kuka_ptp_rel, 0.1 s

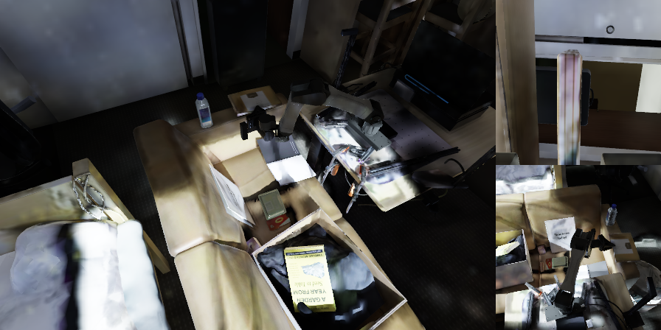R joints -33 159 79 73 61 -84, 316 -404 -36, -6 -100 -6, 1 -6 100, 13. Camera 853 442 877, -29 -51 -81, -87 49 0

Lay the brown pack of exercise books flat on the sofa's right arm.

PTP_REL {A1 -0.14, A2 1.44, A3 1.15, A4 0.26, A5 -0.13, A6 0.20}
GRIP(0.0)
